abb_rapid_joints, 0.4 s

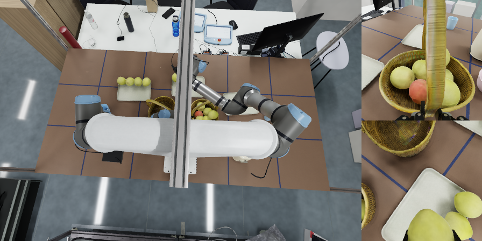R joints 45 -21 58 -95 123 -74, 630 -13 169, -8 -2 -100, 80 59 -7, 69. L joints -14 -124 -95 -142 -88 -20, 315 -74 129, 23 -67 -70, -92 -39 7, 22. Camera -171 -12 1587, 29 2 -96, 5 -100 0
T_ROB_R: MoveAbsJ [45.3,-21.1,57.6,-94.6,122.6,-73.9], vmax, fine, tool0;
T_ROB_R: g_MoveTo 68.9;
T_ROB_L: MoveAbsJ [-13.8,-123.7,-94.7,-141.9,-88.3,-20.1], vmax, fine, tool0;
T_ROB_L: g_MoveTo 21.9;

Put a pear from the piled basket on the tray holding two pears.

T_ROB_R: MoveAbsJ [47.2,-16.6,32.7,-75.1,123.6,-75.8], vmax, fine, tool0;
T_ROB_R: g_MoveTo 29.3;
T_ROB_L: g_MoveTo 0.0;
